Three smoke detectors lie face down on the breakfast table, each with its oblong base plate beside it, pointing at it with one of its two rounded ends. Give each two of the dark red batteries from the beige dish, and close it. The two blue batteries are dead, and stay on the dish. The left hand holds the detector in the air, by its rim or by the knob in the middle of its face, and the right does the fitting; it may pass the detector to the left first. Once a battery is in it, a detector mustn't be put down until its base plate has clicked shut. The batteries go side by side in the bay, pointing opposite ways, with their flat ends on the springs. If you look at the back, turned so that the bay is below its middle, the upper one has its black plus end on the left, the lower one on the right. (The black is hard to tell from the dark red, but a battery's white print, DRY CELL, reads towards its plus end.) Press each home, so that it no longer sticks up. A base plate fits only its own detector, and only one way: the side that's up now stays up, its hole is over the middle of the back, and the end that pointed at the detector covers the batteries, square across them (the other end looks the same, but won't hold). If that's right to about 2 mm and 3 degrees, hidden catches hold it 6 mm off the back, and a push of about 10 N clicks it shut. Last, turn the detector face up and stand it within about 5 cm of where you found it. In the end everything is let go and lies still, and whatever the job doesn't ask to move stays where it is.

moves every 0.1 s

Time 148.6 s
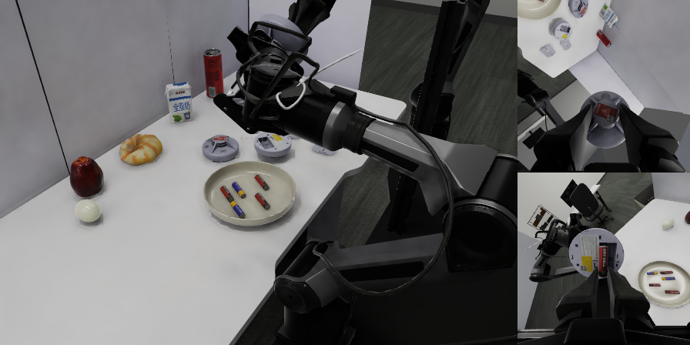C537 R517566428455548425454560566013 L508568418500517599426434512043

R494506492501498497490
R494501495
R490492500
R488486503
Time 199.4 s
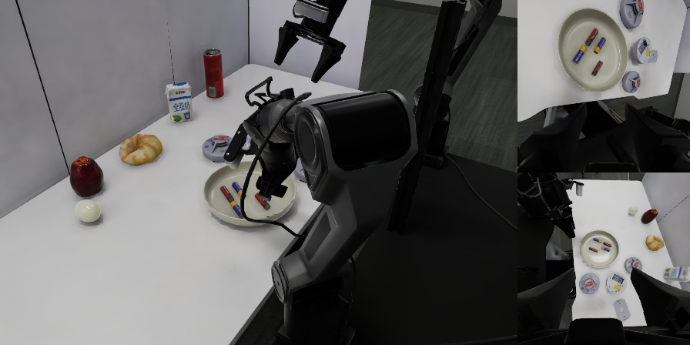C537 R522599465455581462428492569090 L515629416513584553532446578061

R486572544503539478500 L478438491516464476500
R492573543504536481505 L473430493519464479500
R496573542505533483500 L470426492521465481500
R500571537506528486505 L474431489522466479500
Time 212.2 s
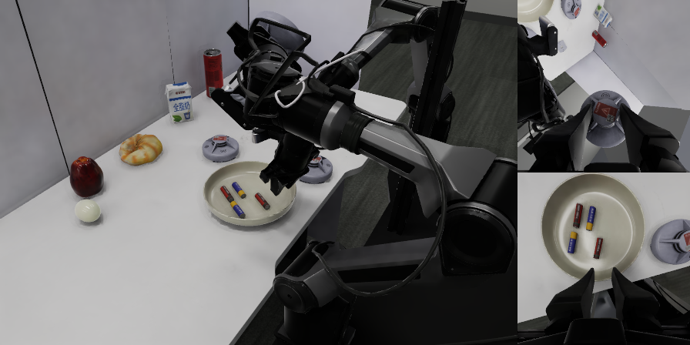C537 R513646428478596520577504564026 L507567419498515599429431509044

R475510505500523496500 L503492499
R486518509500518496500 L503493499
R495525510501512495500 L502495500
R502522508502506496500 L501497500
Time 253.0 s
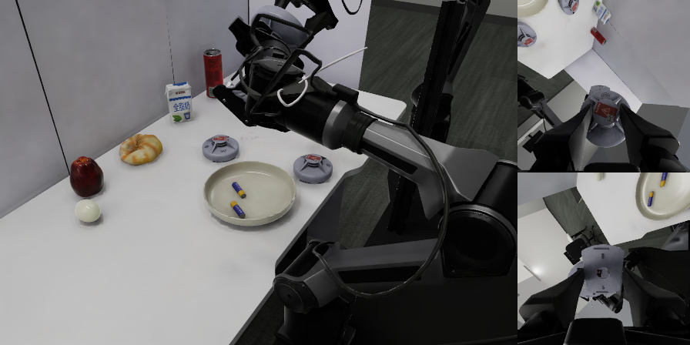C537 R515565436451552430569572506060 L508565418498513599429430508044

R500465463480507495490
R497480469488503498490
R498489481494500500490
R500491490497499501490
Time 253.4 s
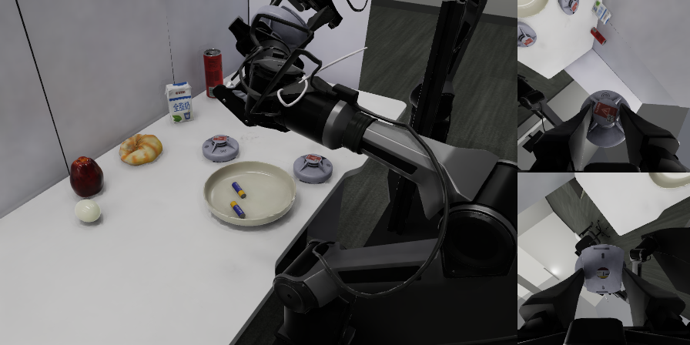C537 R514560428449546427573568492060 L508565418498513599429430508044

R503490495
R504489496499498503490
R504489497499498503490
R504489497499498503490
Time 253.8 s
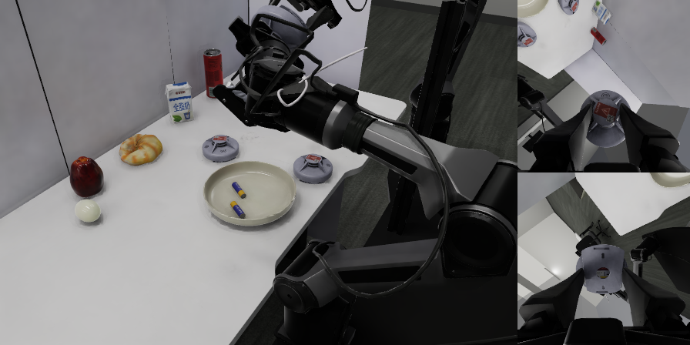C537 R514560428449545427572569492060 L508565418498513599429430508044

R504491497
R504494498
R503497498
R503499499
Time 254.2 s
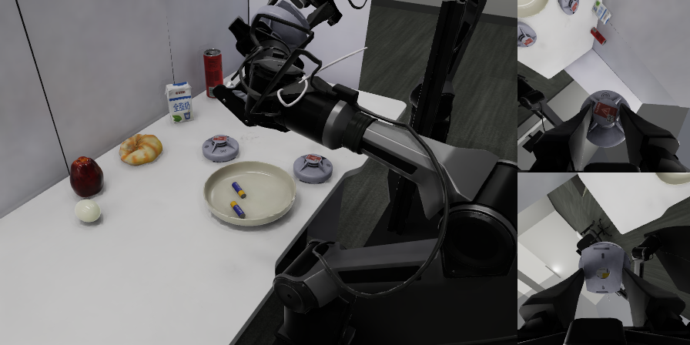C537 R514558427449544426571570492060 L508565418498513599429430508044

R503499499
R502500500
R502500500
hold
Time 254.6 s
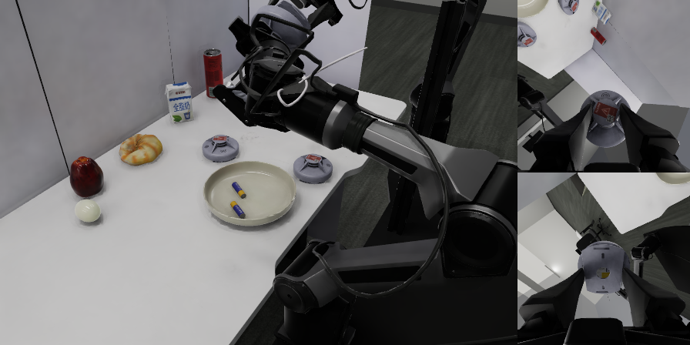C537 R514558427449544426571570492060 L508565418498513599429430508044

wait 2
R501501498
R500502496
R499503496
R497503497
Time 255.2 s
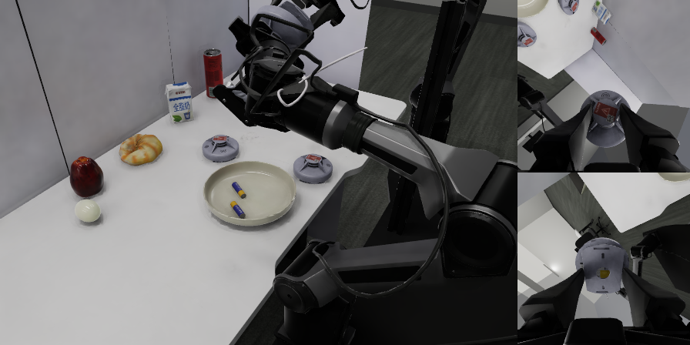C537 R515558426450544425571570493060 L508565418498513599429430508044

R495504498
R493504499
R493505499
R493505500
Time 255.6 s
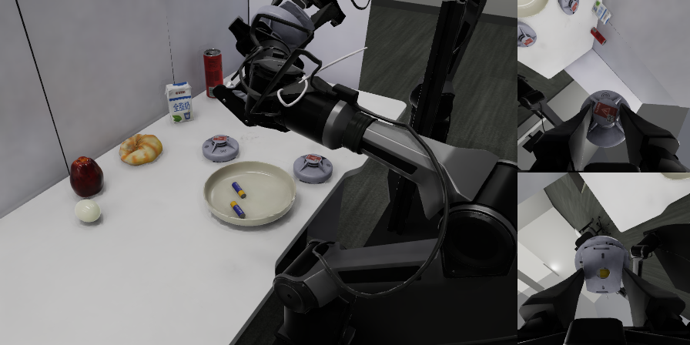C537 R515558425450543425571570494060 L508565418498513599429430508044

R493506500
R493506501
R493506501
R493506501
R493506501
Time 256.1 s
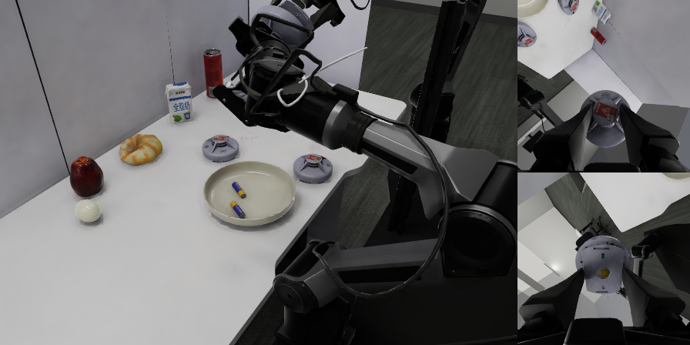C537 R515558425450543425571571493060 L508565418498513599429430508044

R494506500
R496506500
R498504500
R498503501
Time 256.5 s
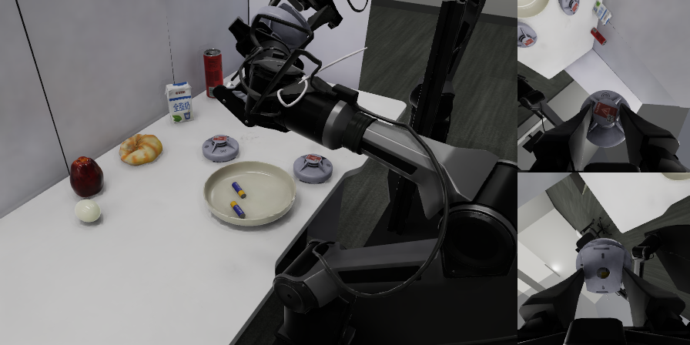C537 R514559425449543425571570492060 L508565418498514599429430508044

R499502500
R499502500
R499502500
R499502500
hold
R499503501
R499504502
R499503502
R500502501
hold
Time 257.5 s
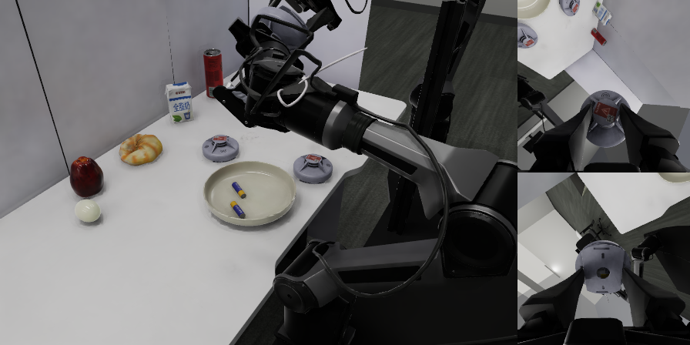C537 R514560425449544426571570492060 L508565418498514599429430509044

R501500500
R501500499
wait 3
R499502499
R498504499
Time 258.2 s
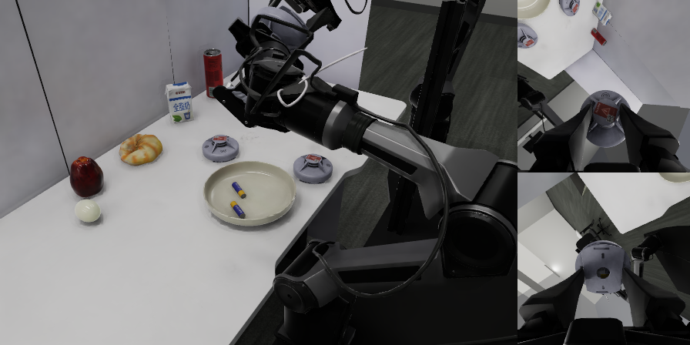C537 R513560425449543426571570492060 L508565418498514599429430508044

R496506498
R495508498
R494510498
R494512497
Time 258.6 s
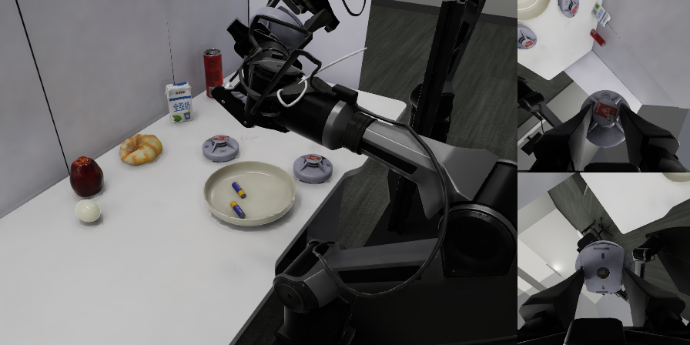C537 R513560425448542426570571491060 L507565418497514599429430508044

R495511497 L502499500
R496511497 L502498500
R497510497 L503498500
R497510498 L503498500
R497510498 L503498500
R497510498 L502499500
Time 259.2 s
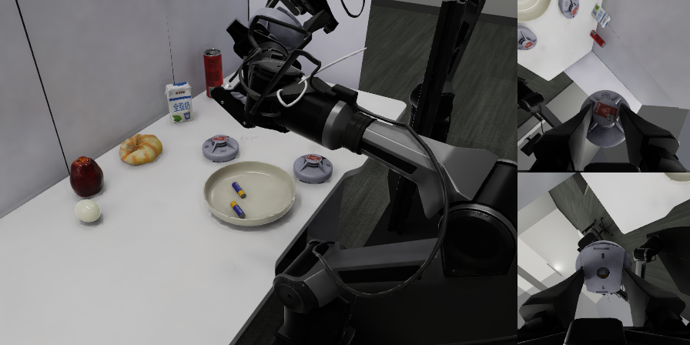C537 R512560425448541425570571491060 L507565418496514599429430508044

R497510498 L502499500
R498509498 L503498500
R499506500 L502498500
R499506500 L502498500
R499506500 L502498500
R499506500 L501498500
R499506500 L501498500
R499506500 L502498500
R499506500 L502498500
R499506500 L501498500
R499506500 L501498500
R499506500 L501498500
R502499499 L501498500
R505492497 L501498500
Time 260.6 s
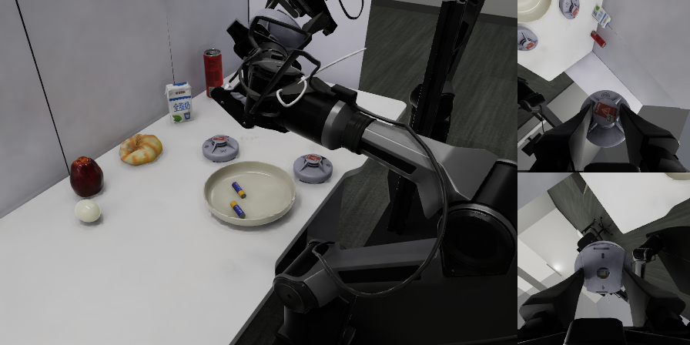C537 R512561424448542425570571491060 L507566418497515599429430508044

R506491499 L501498500
R506492501
R506494502
R506494502
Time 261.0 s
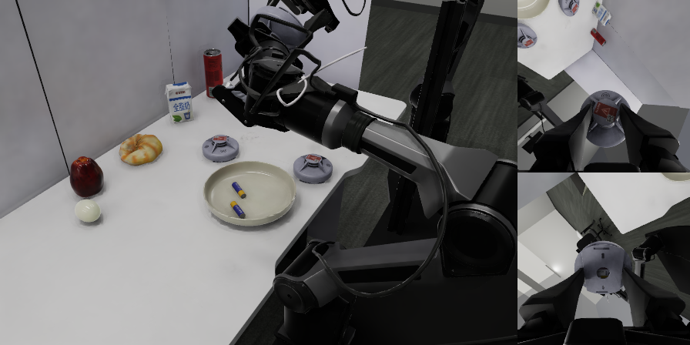C537 R513560424449543426571570492060 L507565418498514599429430508044

R505494502
R505494502
R505494502
R505494502
R505494502
R504494502
R504495501 L498501500
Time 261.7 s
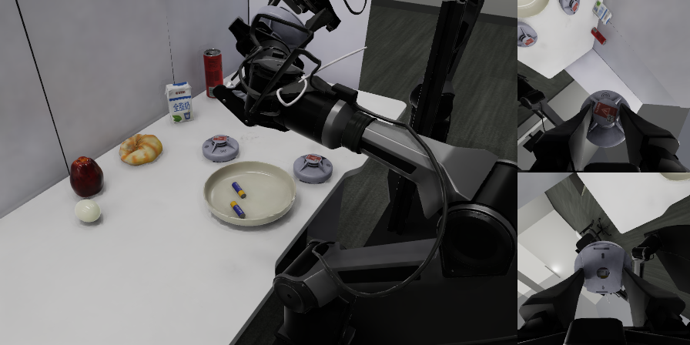C537 R513560424449544426572569492060 L508565419499514599429431509044

R504496501 L498501500
R503496501 L497502500
R502496501 L498502500
R502496501 L499502500
R502496501 L499502500
R501497501 L498502500
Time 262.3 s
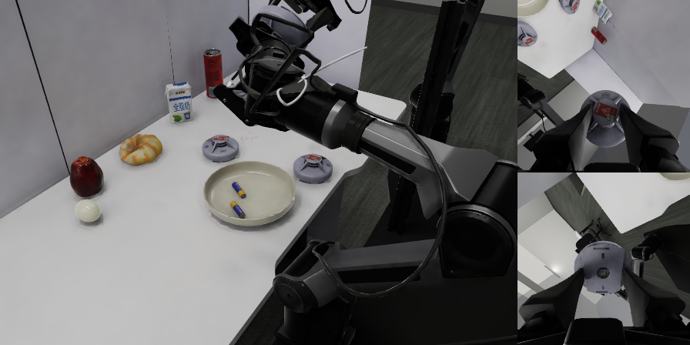C537 R513560424450544426572569492060 L508565419499514599429431509044

R501497501 L498502500
R501497501 L498502499
R501497501 L498502499
R501498501 L498502500
R501498501
R500498501
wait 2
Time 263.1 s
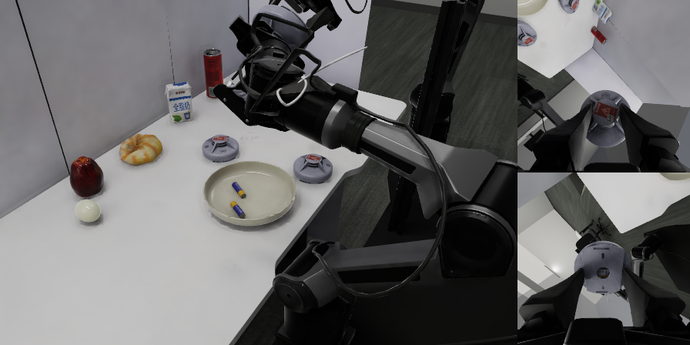C537 R513559424450544426572569492060 L508564419499513599429430509044

R500499500499500500519
R500499500499500500519
R500499500499501500512
R498500499
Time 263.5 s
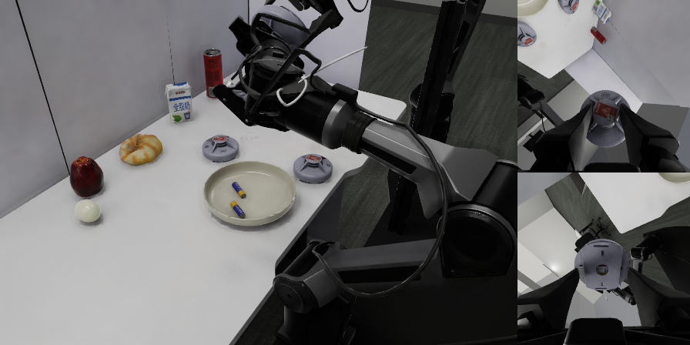C537 R514559425450544426570571494077 L508564419499513599429430508044

R497501498
R497501498
R501498502
R504495507
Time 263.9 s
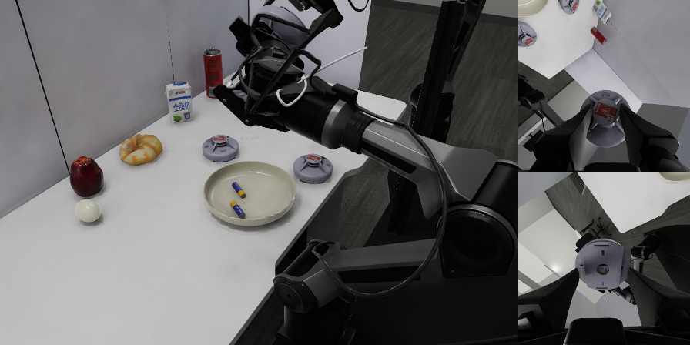C537 R514558425449543426571570492077 L508565419499513599429430508044

R512490516
R518486524
R520486524
R519487521
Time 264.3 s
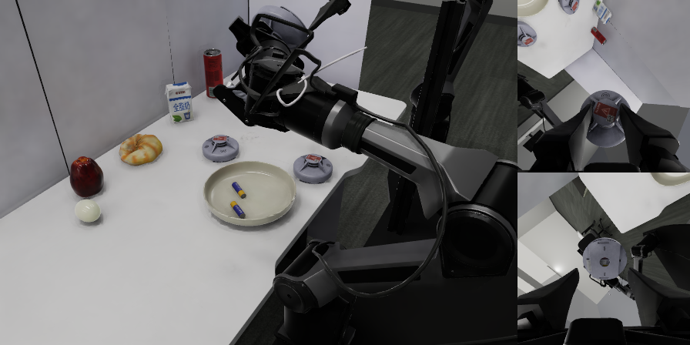C537 R518554433448543426571569490077 L508565419499513599429431508044

R519487521 L500505506497503506490
R520485522501499501500 L499511511493505512490
R519486519 L497520523488509521490
R518488515 L494526531485511528490
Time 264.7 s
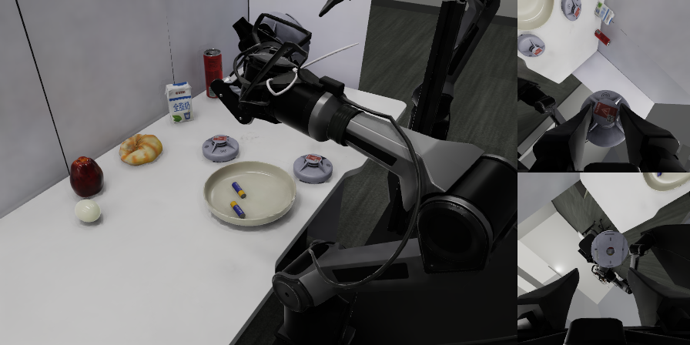C537 R523550440448543426571569490077 L509569423504522597439424520044

R512492508 L495533541484514536490
R507496503 L496539547484517540490
R504497501 L498545552484519543490
R503498500 L498549554485520543490
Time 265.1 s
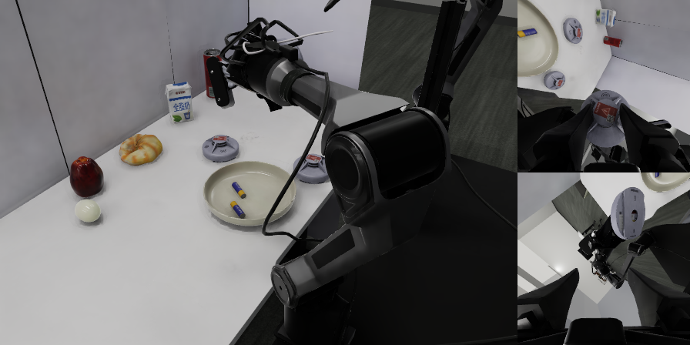C537 R525549441448543426571569490077 L509585438511546588479414547044

R503498500 L499552555487521544490
R503498500 L500553555489522544490
R502498500 L499554554491523545490
R502499500 L498554553493524545490
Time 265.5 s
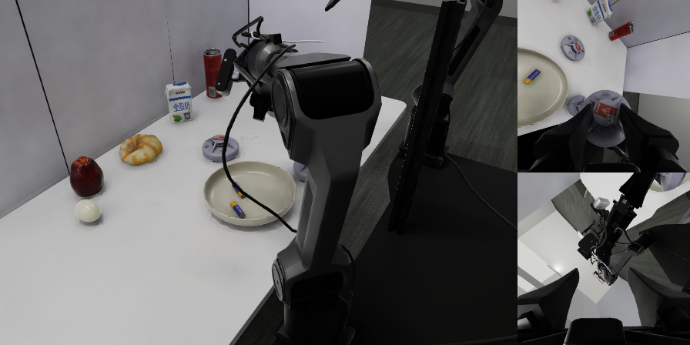C537 R526549441448543426571570491077 L510605455509565576531426560044

L498549551496525545490
L498544550498527544490
L499538550501528543490
L501534550503529543490
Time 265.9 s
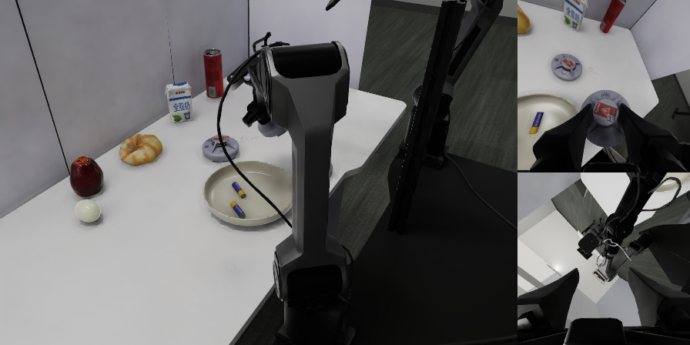C537 R526549441448543426571570491077 L509624469500572569575454547044

L504531548505529541490
L507530546506530538490
L508529539507526532490
L508529533507523527490
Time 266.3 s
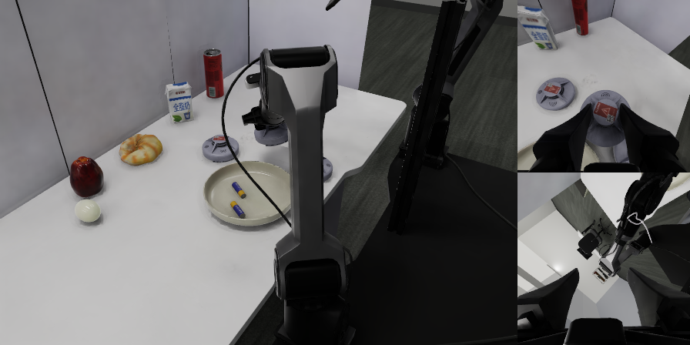C537 R526549441448543426571570491077 L510638481496571570597486520044

L505524523507515519490
L503518516506509513490
L502506511505505507490
L502498508505503504490
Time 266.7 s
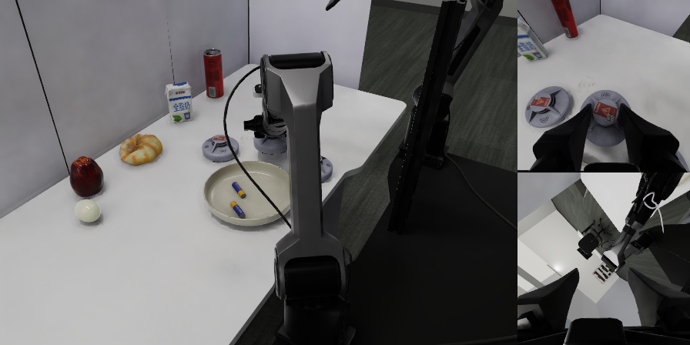C537 R526549441448543426571570491077 L511646484495569572600498509044

L502494506504501502490
L502493505504501502490
L502494505503501502490
L502494505503501502490
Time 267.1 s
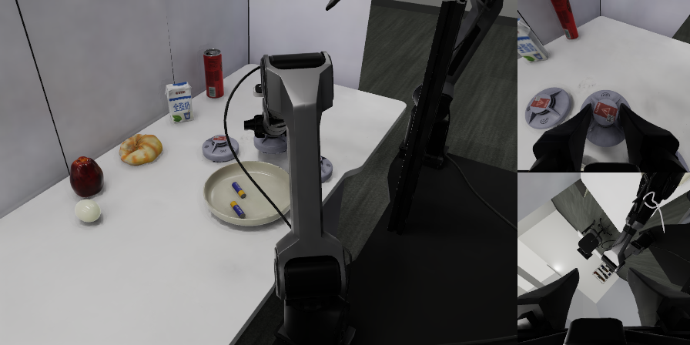C537 R526549441448543426571570491077 L511646485494568573600499509044

L502495504503501501490
L501496503
L500497502
hold
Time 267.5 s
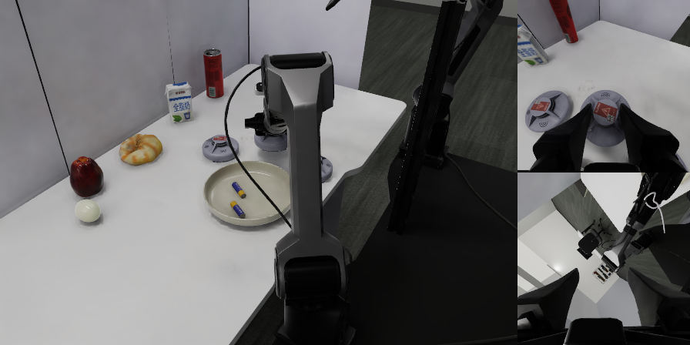C537 R526549441448543426571570491077 L511645486494567574600499508044

hold
hold
hold
L500510499
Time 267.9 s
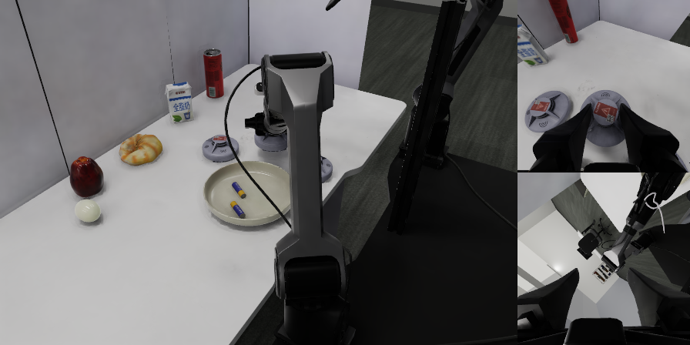C537 R526549441448543426571570491077 L511645486494566575600499508044

L500520498500501501490
L499525498
L499526497
L499521498
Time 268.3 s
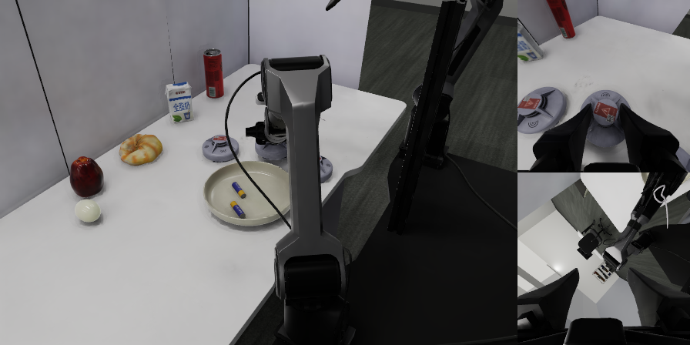C537 R526549441448543426571570491077 L512652486495566575600500507044

L498515499
L498510499
L498507499
L498505499
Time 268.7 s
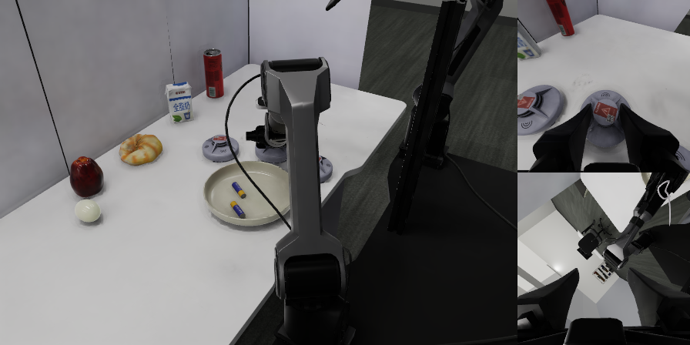C537 R526549441448543426571570491077 L512654486495566575600500507044

L498505498
L498505497
L498505497
L498505497499499500519
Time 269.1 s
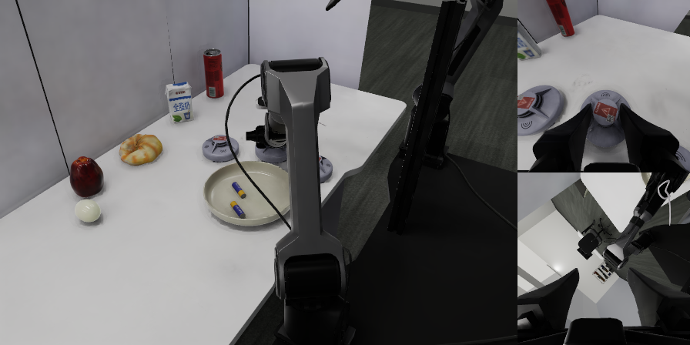C537 R526549441448543426571570491077 L512654486495565575600500507046

L498504498499499500519
L498504498499500500514
L499505497
L499505497
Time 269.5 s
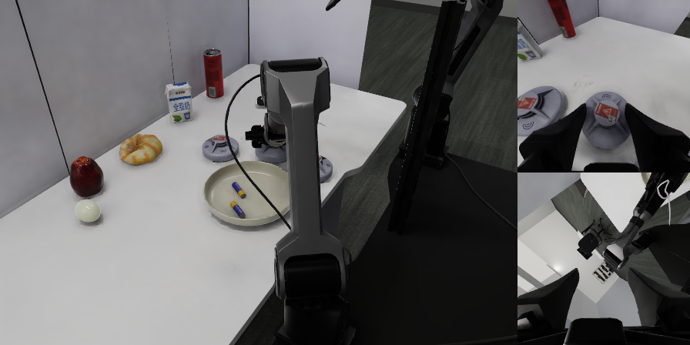C537 R526549441448543426571570491077 L511653486494565576600500507061

L500505497
L500504497
L500495496
L500487494
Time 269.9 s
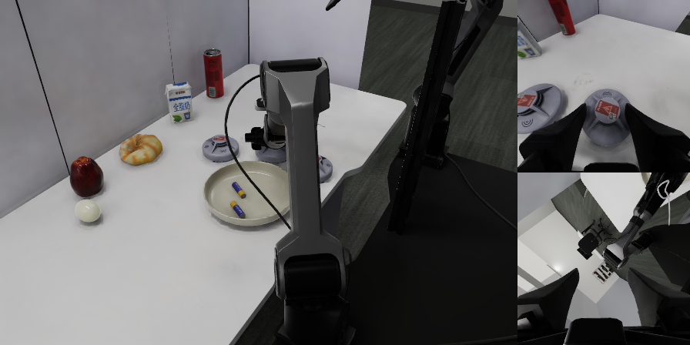C537 R526549441448543426571570491077 L511654485494566575600500507061

L501472488
L501459484
L501452482
L501451482
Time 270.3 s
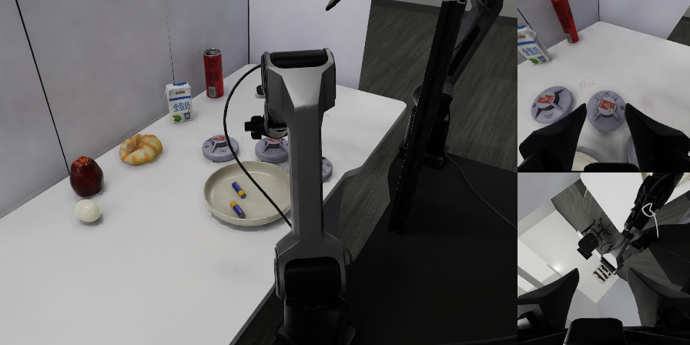C537 R526549441448543426571570491077 L511642481495565575600500507061

L501461485
L501470487
L501483492
L501492495
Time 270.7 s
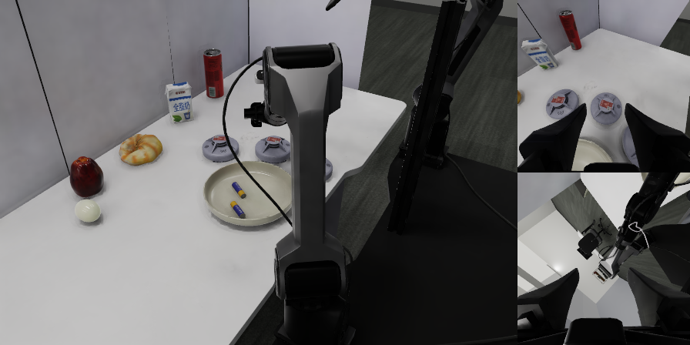C537 R526549441448543426571570491077 L512633477495565576600500507061

L501496497
L501497498
L501496499
L501496499
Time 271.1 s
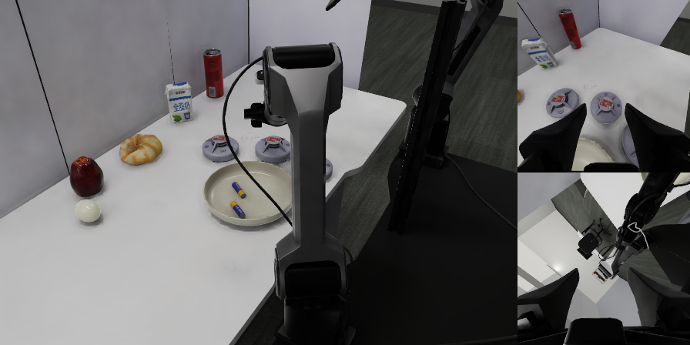C537 R526549441448543426571570491077 L512633477495566575600500507061

L501496499
L501497500
hold
hold
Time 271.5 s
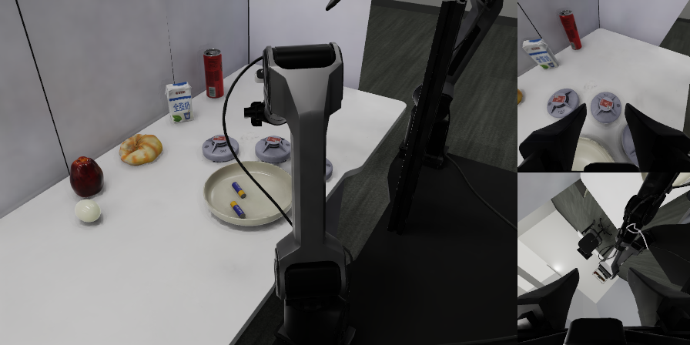C537 R526549441448543426571570491077 L512632477495566575600500507061

hold
hold
hold
hold
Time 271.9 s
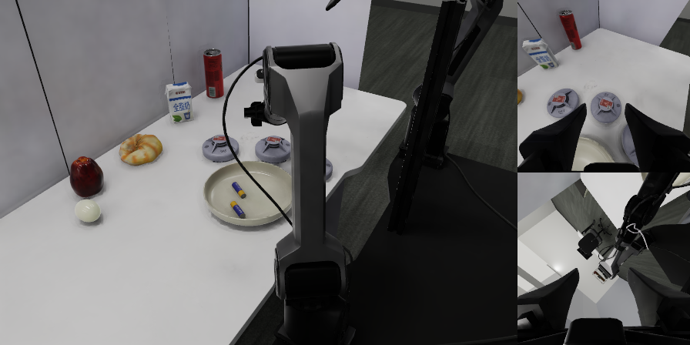C537 R526549441448543426571570491077 L512632477495566575600500507061

hold
hold
hold
hold
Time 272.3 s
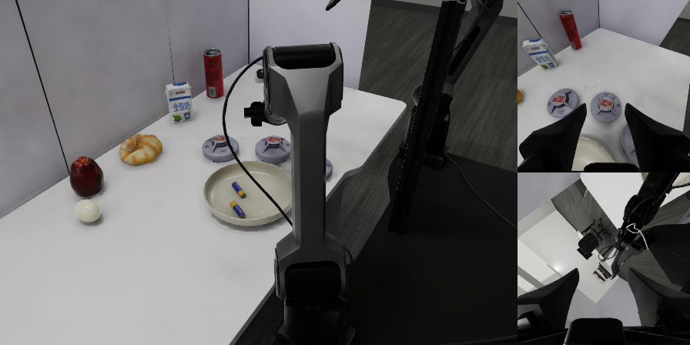C537 R526549441448543426571570491077 L512632477495566575600500507061

hold
hold
hold
hold
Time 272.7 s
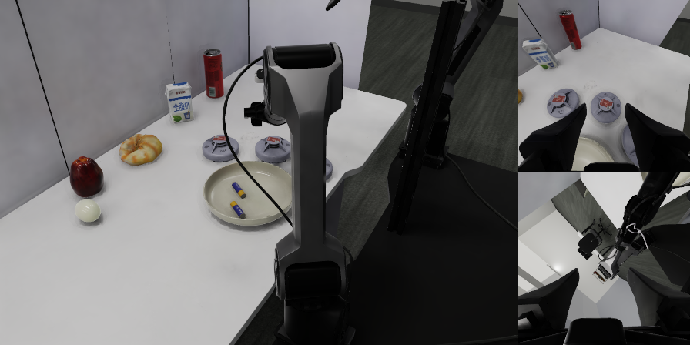C537 R526549441448543426571570491077 L512632477495566575600500507061

done
